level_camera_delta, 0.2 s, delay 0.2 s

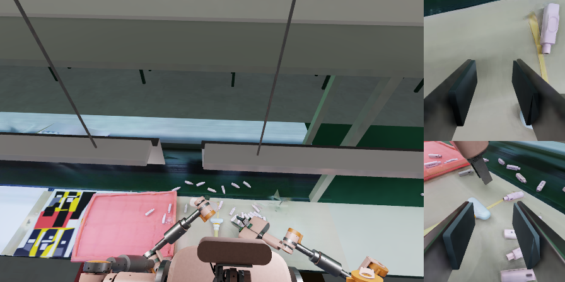R 135 1137 512, -67 41 62, 68 -1 74, 33. L -19 1193 617, 11 92 37, 97 -1 -25, 31. Camera 1242, 0 72 69, 100 -1 0

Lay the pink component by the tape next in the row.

R497498499500500500501 L559491511480512507501
